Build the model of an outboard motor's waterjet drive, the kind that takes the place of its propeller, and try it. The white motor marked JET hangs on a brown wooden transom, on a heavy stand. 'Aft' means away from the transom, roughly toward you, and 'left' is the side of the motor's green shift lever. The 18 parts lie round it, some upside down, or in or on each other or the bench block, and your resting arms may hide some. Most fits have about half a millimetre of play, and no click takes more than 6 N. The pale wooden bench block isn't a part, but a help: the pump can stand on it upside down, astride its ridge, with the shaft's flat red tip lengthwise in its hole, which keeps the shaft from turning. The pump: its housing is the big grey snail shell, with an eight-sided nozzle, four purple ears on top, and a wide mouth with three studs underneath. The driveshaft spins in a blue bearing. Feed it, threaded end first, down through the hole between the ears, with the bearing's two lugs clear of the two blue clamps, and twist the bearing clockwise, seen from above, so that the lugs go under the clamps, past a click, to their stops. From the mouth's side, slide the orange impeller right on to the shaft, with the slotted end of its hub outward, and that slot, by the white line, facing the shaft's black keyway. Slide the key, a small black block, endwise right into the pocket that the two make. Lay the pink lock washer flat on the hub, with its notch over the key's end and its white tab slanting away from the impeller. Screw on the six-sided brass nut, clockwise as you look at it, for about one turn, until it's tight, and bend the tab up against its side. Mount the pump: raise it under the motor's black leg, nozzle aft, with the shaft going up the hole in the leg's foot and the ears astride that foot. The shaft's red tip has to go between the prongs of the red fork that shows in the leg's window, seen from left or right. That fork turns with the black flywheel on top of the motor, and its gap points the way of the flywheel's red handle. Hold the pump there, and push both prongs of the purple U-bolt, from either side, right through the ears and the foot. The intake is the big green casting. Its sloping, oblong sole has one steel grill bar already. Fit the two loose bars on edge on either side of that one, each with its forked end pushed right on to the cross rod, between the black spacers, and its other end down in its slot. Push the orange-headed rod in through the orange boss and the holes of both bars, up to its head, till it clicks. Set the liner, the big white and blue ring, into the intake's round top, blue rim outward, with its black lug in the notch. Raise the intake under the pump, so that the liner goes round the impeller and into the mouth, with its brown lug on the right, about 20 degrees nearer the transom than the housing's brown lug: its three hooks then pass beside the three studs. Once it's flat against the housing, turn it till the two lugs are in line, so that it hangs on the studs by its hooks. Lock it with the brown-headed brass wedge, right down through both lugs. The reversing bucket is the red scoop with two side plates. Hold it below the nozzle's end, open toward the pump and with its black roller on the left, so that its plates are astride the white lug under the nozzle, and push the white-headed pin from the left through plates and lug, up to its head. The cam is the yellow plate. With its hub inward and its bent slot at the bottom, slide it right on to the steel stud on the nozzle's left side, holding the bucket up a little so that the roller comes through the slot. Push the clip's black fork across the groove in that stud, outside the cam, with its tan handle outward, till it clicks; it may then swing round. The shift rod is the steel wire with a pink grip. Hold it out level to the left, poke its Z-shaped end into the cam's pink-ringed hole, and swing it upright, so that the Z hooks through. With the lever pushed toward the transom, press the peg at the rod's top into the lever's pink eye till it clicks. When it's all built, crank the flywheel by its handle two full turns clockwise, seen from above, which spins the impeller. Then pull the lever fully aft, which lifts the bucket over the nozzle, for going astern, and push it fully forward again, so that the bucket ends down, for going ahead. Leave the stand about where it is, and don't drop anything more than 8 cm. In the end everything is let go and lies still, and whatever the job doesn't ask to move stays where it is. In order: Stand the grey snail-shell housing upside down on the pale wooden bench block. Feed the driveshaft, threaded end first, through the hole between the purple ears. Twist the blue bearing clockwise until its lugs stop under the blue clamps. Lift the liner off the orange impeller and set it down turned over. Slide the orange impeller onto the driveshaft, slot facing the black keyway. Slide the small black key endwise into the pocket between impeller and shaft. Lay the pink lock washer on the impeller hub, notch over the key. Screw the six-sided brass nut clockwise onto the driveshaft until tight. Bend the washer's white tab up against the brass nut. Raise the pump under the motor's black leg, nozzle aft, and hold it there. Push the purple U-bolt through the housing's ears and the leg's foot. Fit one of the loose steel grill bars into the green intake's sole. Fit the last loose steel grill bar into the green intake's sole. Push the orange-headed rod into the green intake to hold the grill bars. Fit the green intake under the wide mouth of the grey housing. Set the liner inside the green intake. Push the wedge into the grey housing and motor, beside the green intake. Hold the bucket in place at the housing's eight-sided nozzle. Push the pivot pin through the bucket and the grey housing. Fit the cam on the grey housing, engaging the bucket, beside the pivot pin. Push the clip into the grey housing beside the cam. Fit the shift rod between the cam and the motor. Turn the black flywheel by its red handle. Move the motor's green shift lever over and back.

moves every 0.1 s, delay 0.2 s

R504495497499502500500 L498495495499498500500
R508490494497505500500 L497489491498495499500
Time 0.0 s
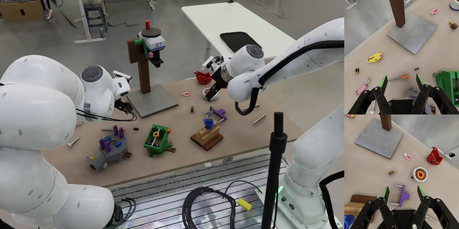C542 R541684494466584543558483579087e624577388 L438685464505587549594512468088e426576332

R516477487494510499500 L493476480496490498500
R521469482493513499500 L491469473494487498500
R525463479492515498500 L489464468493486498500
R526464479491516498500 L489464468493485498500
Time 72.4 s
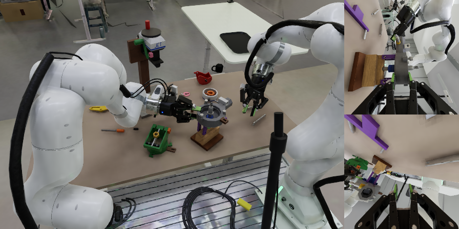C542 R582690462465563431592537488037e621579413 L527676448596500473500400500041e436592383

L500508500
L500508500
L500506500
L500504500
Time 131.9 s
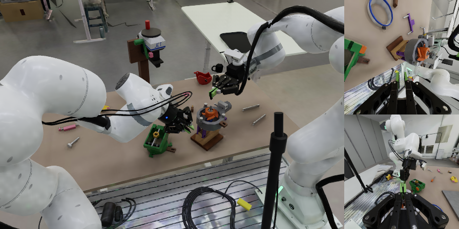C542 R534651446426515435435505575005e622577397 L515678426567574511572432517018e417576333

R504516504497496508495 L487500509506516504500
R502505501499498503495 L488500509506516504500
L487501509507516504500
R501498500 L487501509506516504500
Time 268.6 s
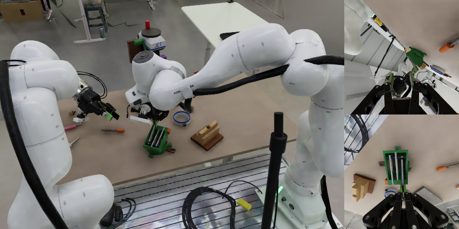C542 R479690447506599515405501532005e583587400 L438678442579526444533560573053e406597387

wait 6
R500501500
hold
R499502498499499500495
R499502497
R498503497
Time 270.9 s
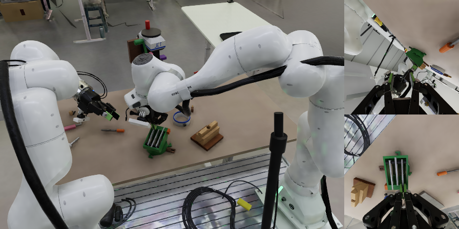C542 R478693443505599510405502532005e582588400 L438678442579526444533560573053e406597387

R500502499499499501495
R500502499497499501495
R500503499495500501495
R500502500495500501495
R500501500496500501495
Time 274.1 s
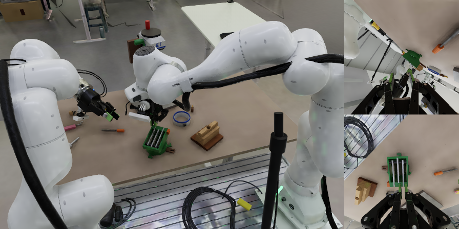C542 R478688440504600507405501531017e584587400 L438681444576536447529555578049e407595385

R498508477509500498540 L498513504509500508500
R497505483507500499540 L499513505511500509500
R497503487506500499539 L498516507513500511500
R498500492503500500530 L497518508515500513493
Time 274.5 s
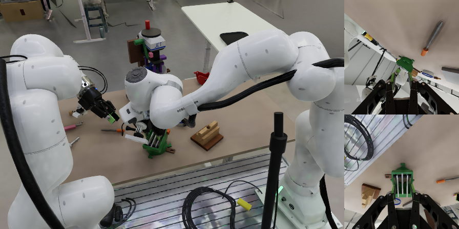C542 R477693428508598520405501531053e583587395 L437687447570555454521545586044e412590378

R498498496501500500520 L498517507515501512493
R499495503500500501512 L498518508515501512494
R499495501 L498518508514500513500
R499496498 L498517507514500512500
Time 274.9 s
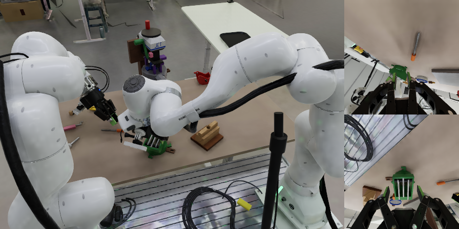C542 R477694426509597524405501531086e582588393 L436693451558575467515529594036e417585371

R499496498 L498515507512500511500
R499496499 L498511504509500508500
R499496499 L499508504507500506500
R499496499 L499507504506500505500
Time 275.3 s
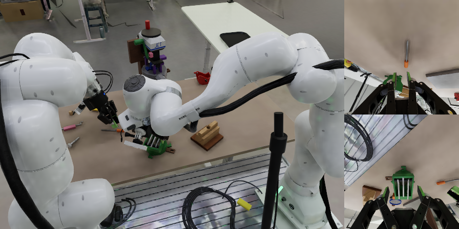C542 R477694426508597524405501531087e582588394 L435700454545588482511514598036e421581363

R499496499 L498508504506500505500
R499497499 L499507504506500505500
L499504502504500504500
L500504501504500504500
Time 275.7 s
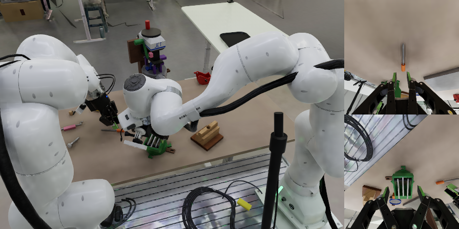C542 R477693426508597524405500531087e583587394 L434703456538592491511506599036e422580361

L499505503504500504500
L500504502503500503500
hold
hold
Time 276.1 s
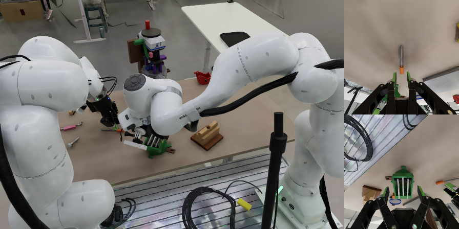C542 R477693426508597524405500531087e583587394 L434704457533594496510500599036e423580359

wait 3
R500503501 L501503500
R500506502 L501505500
R501513504 L503511500
R501518506501501500500 L504514500
R501520506 L505513500501501500500
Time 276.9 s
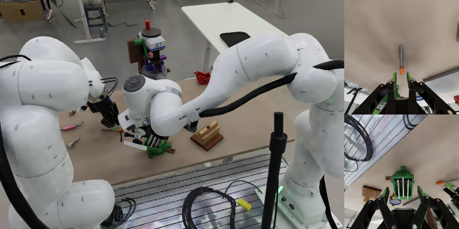C542 R477695426508597524405501531087e582588393 L435706457532595496511501599036e424580359

R500516504 L504509501
R501511503 L503506501
R501507503 L502505500
R500506503 L502503500
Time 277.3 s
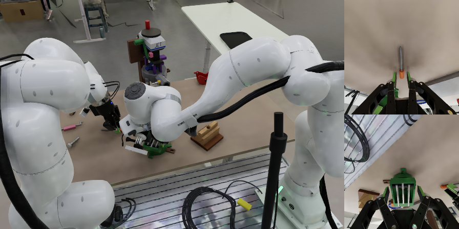C542 R477702428509596525405501532087e579589394 L436710457532595496511500599036e423580361

R500507503 L501502501
R500508503 L501502501
R500508503 L502502501
R500505502 L502502500
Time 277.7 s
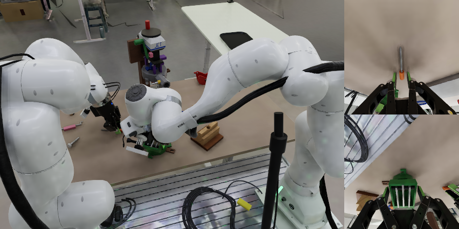C542 R478704429509596525405501532087e578590394 L436711457532595496511500599036e423581362

R500503501
R500503501
R500503501
R500502501
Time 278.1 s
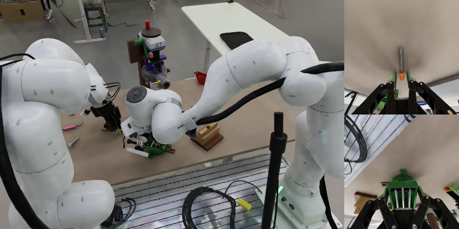C542 R478706429509596525405500532087e578590394 L436711457532595496511500599036e423581362

R500501501500500501460 L500500501500500500464
R500500501500500501460 L500500501500500500464
R501500500500500500460 L500500501500500500468
R501500500500500500460 L500500500500500500478
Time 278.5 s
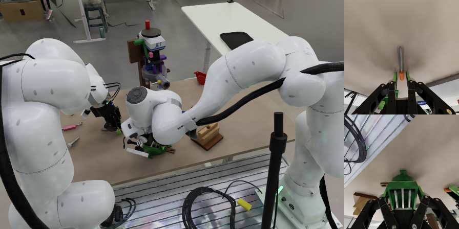C542 R477707429508597525405500532079e578590394 L436711457532595496511500599027e423581362

R501500500500500500460 L500500500500500500485
R501500500500500500460 L500500500500500500485
R501500500500500500460 L500500500500500500485
hold
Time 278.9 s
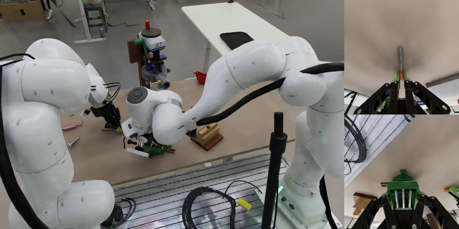C542 R478707429508597525405500532073e578590394 L436711457532595496511500599015e423581362

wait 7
R500497500
R500495500
R500491500500497500490
R501489500500494500490
R503491500500489500490
R504495499500485500490
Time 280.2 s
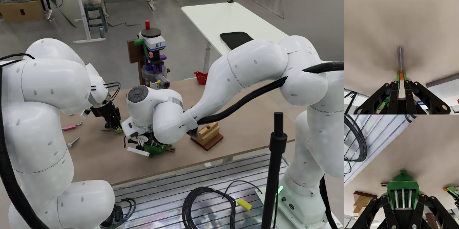C542 R478705429508597525404500529073e579589394 L436711457532595496511500599015e423581362

R503498499500483501490
R503499500500482500490
R504499501500482500490
R504499501499482500490
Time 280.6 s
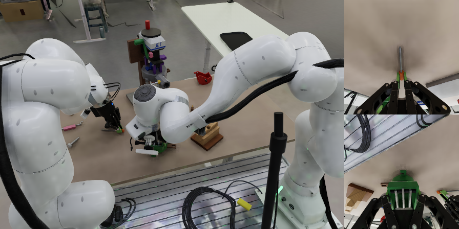C542 R479703429502596526400500507073e584587394 L436711457532595496511500599015e423581362

R504499500499482501490
R504498501500482501490
R503498501500482501490
R503499501500482500490
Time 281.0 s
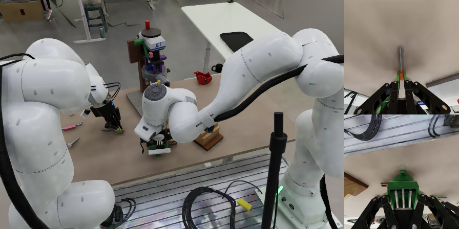C542 R481703429496597525402501481073e588584395 L436711457532595496511500599015e423581362

R503499502500482500490
R503499501499482501490
R503498501499482501490
R503498502499482500490
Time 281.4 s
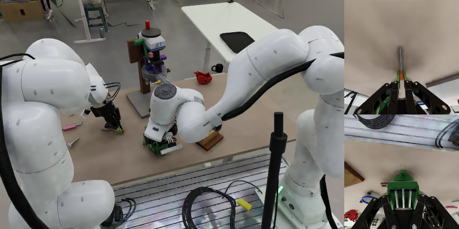C542 R483703430489597524411501455073e592583396 L436711457532595496511500599015e423581362

R502498502500482500490
R502499501499482501490
R503499502499482501490
R503498502499481500490
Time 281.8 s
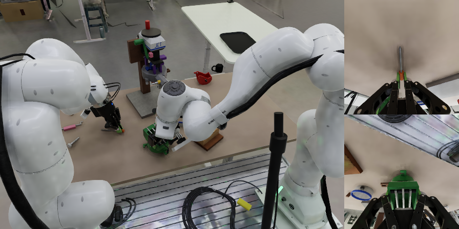C542 R485703430484597520426501433073e596581397 L436711457532595496511500599015e423581362

R501499502499484500490
R500501501499488501490
R499505501500493501490
R499506500
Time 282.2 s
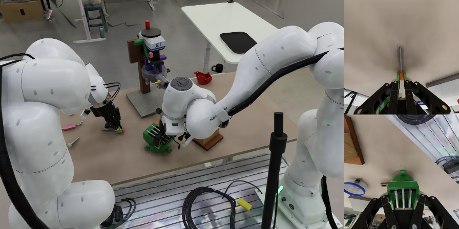C542 R486703431480597514444501417073e598581398 L436711457532595496511500599015e423581362

R497505500
R497503501
R497502501
R498501501
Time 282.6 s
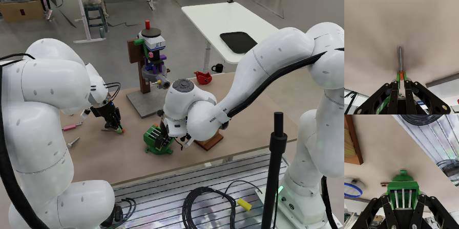C542 R487706431479597514448501415073e597581398 L436711457532595496511500599015e423581362

R498500500
hold
hold
hold
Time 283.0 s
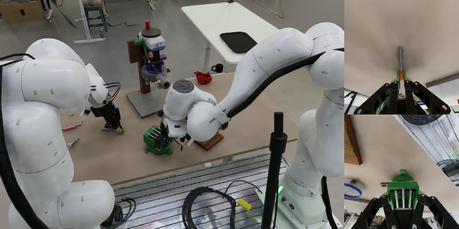C542 R487706431479597514448501415073e596581398 L436711457532595496511500599015e423581362

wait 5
L500497500
L500493500
L500486502498498499490
L499481504497497499490
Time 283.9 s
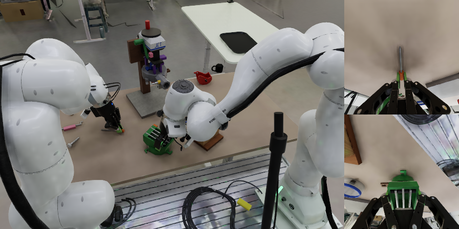C542 R486706431478597514448500415073e596581398 L436711457532595497511500599015e423581362

L499484508494493498490
L499489511491490497490
L502494513489488496490
L504495516488487495490
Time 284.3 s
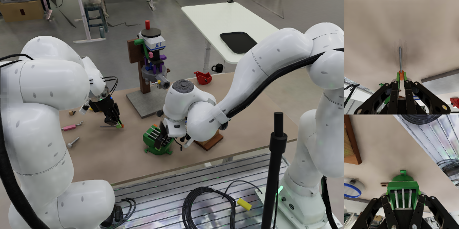C542 R486706431478597514448500415073e596581398 L436705459535594494503506600015e423581362

L509495513488487495490
L511494513489487495490
L514494512489487496490
L516494511489487496490
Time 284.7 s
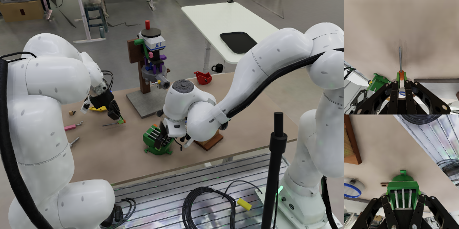C542 R486706431478597514448500415073e596581398 L439703464543589486485523596015e421584370

L520494510488488496490
L523495509489487495490
L526495508489487495490
L528495507489487496490
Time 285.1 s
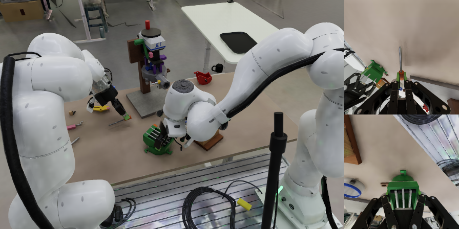C542 R486706431478597514448500415073e596581398 L446701468552583481469539587015e420588377

L533494506488487496490
L536494506489487496490
L536495504490488496490
L535495503490488496490
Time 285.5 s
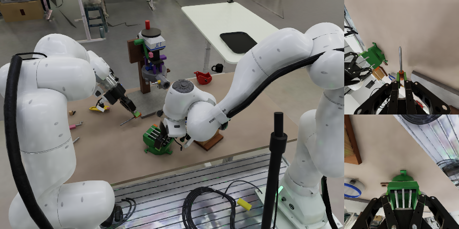C542 R486706431478597514448500415073e596581398 L458699471561576479456555571015e421590381

L525497503493492497490
L525498502494493498490
L530496502493491497490
L532496502494491497490
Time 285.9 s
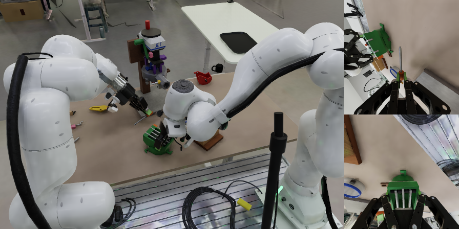C542 R486706431478597514448500415073e596581398 L471698472568570479450566556015e423591382

L527499501495493498490
L520499500495494499490
L520498500496495499490
L517499500497496499490
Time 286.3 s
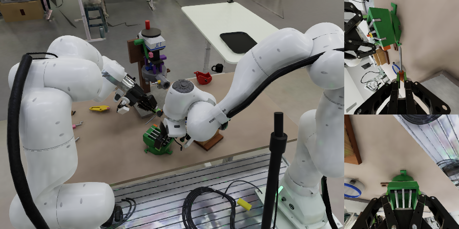C542 R486706431478597514448500415073e596581398 L483696472573565481447572544015e425591383

L512499500497497499490
L508499501498498499490
L507499501499498499490
L508499501499498499490
